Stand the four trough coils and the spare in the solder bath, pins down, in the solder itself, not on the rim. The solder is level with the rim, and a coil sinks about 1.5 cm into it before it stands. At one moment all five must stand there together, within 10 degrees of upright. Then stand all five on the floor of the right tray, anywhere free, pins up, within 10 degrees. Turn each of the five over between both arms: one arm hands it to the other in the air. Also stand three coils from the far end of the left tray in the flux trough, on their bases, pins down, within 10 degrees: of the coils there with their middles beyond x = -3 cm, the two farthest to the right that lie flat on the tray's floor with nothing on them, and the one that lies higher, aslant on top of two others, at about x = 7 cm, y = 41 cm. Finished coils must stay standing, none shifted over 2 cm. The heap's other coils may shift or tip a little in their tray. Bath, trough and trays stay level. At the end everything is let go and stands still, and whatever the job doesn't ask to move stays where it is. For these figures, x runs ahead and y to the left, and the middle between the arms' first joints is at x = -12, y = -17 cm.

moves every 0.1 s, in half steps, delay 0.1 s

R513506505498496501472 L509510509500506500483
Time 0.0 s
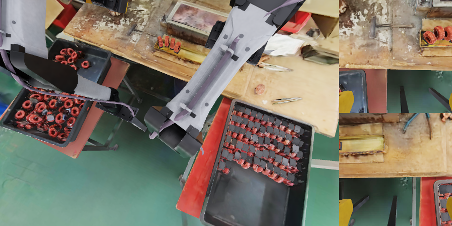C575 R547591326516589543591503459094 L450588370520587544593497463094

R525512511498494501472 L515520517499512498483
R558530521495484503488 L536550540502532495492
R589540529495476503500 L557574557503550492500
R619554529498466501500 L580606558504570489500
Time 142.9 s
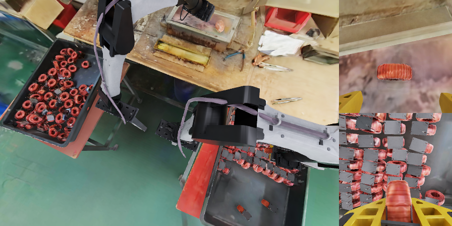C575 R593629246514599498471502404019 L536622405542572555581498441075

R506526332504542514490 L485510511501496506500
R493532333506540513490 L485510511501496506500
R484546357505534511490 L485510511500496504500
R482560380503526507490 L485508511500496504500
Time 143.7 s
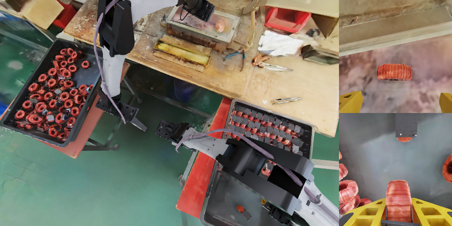C575 R592650208500600501438501422019 L536622405542572555581498441075

R482562495504500505490 L489506510502496504500
R487542491 L487506510500496504500
R494512487 L487506510500496504500
R500496485499500498490 L489504510
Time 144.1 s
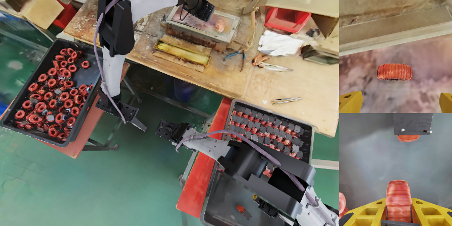C575 R590659209498600503438501422019 L536622405542572555581498441075

R500494485 L489504510
R500494485 L490502511
R500494485 L490502511
R500496485 L492502510
R500496485 L492502510
R500496485 L490502511
R500496485 L490502511
R500494485 L490502511
R500494485 L492502510
R500496485 L492502510
R500494485 L493502508
R500494485 L494500507
R500496485 L494502507
R500496485 L493500510
R500494485 L493502510
R500494485 L495500509
R500496485 L494500507
R500494485 L494500507
R500494485 L495500509
R500494485 L495500509
R498500481 L502514519
R494504477 L507528530503500501500
R492514477 L514542540
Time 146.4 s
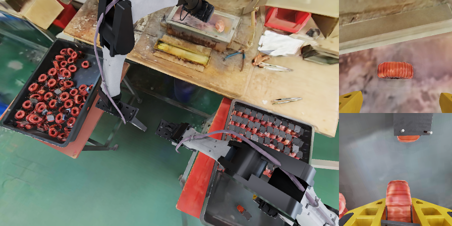C575 R590659209498600503438501422019 L536623405541573555581498441075

R493522479 L517548547
R491534486 L513536542
R491542491 L511522537
R490538492 L508504527
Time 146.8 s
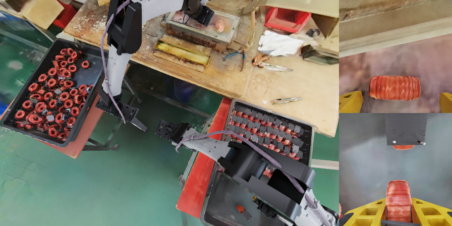C575 R591661207500600501438501422019 L538632409540574554581500441075

R490530492 L506494522
R495518494 L502494519
R499514498 L501496517
R499512498 L501498517
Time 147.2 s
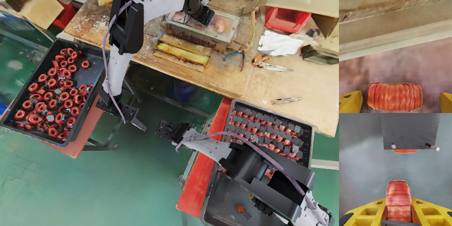C575 R590665207499600502438501422019 L539632410540574554581500441075

R496512495 L501498517
R495510494 L501498517
R495510494 L501498517
R495510494 L501498517
R495510494 L499498518
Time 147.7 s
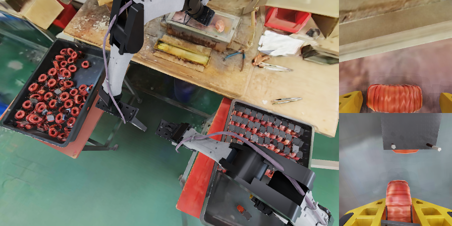C575 R590665207499600502438501422019 L539632411540574555581500441075

R495510494 L499498516
R497510493 L499498516
R497510493 L499498516
R497508495 L499498516
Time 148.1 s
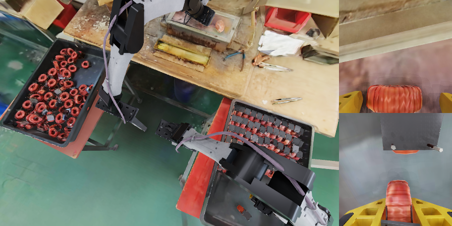C575 R590665207499600502438501422019 L539632411540573555580500441075

R497504495 L499498516
R497504495 L499498516
R500504496 L500500513
R500504496 L499500507
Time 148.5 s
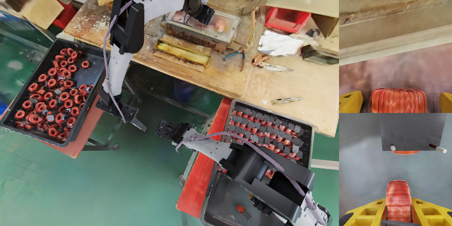C575 R590666207499600502438501422019 L539632412540573555581500441075

R500504496
R500502496
R500500496
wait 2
R500500496
R500500496
hold
R501500497499500498524 L502500499500502500460
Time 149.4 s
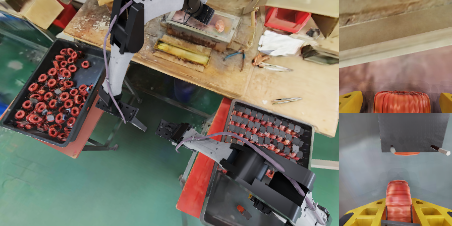C575 R590666207498600502438501422019 L539632413540573556581500441075

R500500496499500498524 L502500499500502500460
R497500499500500500518 L500500500500502500460
R496500500 L500500500500500500460
R496500500 L500500500500500500460
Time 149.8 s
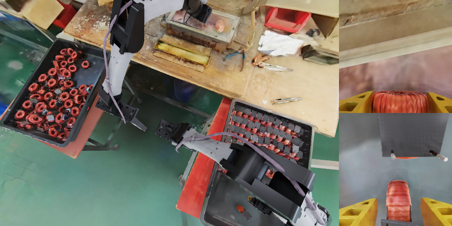C575 R590667207499600502438501422042 L539632413541573555581500441050

R496500500 L500500500500500500460
R496500500
R496498500
R497488499
R497476499
R501448497 L500494500
R507420492 L500488500
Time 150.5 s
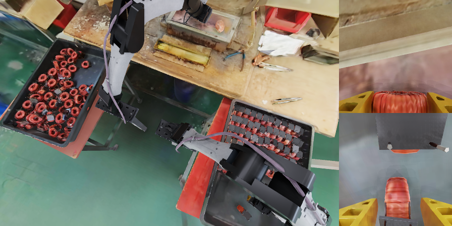C575 R589666208497600504438501422042 L539632413541573555581500441050

R518382487494500492500 L497462493
R522354485492498488500 L492438484
R530340508488492484500 L484402461
R536336530484488479500 L479370441
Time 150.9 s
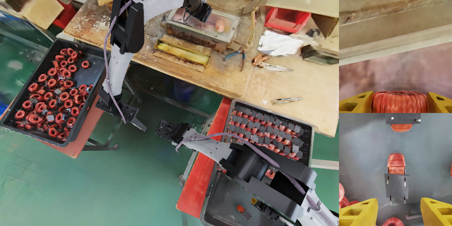C575 R588653208493600506438501421042 L538631412539575553581500441050

R537358575485476476500 L476356419498498486490
R544382614484466474500 L481344403494498472490
R532408646486458474500 L497384393472494458490
R513430661489456476500 L503444388444492451490
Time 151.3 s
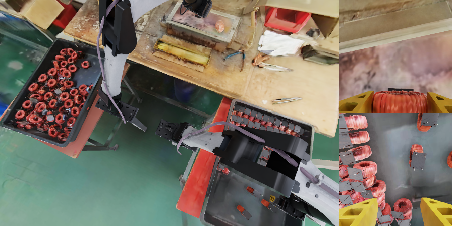C575 R594634220503600499449501414042 L534616402542576550581495441050

R494444664491456476500 L514498388418490448490
R484450664492454473500 L519522385400490447490
R465456662494454472500 L517506384390488448490
R452462659495452471500 L511480385385484447490
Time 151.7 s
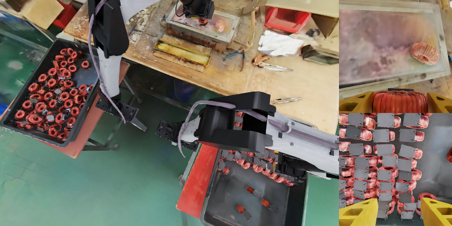C575 R594627247516599497475501403042 L537617388558578524577457454050

R435476654498450472500 L506460385382484451490
R426486649500450471500 L501448383380488456490
R421494643510444480500 L493418380377492458490
R420500636518438487500 L483396378374498461490
